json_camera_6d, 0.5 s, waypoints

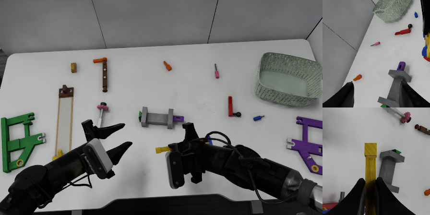R 34 106 693, -55 -3 83, -16 -98 -14, 9. L -95 69 662, 71 -40 58, 33 92 23, 43. Camera 861, -2 -43 -90
{"right": {"position": [0.034, 0.106, 0.693], "rotation": [-0.819, 0.215, -0.532, -0.163, -0.976, -0.143], "gripper": 0.009}, "left": {"position": [-0.095, 0.069, 0.662], "rotation": [0.626, -0.026, -0.780, 0.328, 0.915, 0.233], "gripper": 0.043}}

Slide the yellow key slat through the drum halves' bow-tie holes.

{"right": {"position": [0.034, 0.105, 0.691], "rotation": [-0.818, 0.215, -0.534, -0.161, -0.976, -0.146], "gripper": 0.000}, "left": {"position": [-0.067, 0.122, 0.665], "rotation": [0.557, 0.037, -0.830, 0.153, 0.977, 0.146], "gripper": 0.042}}
